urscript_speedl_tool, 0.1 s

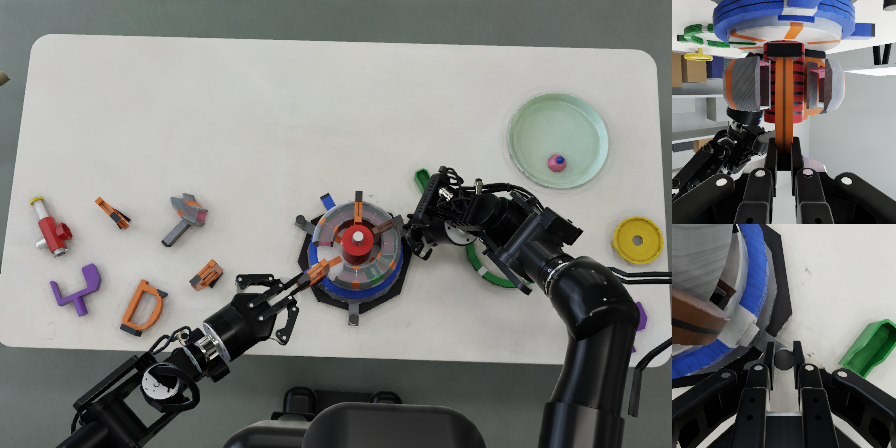R 137 1311 284, -41 89 19, 43 1 90, 18. L -57 1178 158, 76 26 59, -61 1 79, 12. Camera 1358, 0 98 21, 100 0 0

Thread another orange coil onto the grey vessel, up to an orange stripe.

speedl(in_tool([0.000, 0.000, 0.000, 0.00, 0.00, 0.00]), a=5) # right
rq_move(205) # right
speedl(in_tool([0.011, 0.000, 0.043, 0.00, 0.00, 0.00]), a=5) # left
rq_move(255) # left
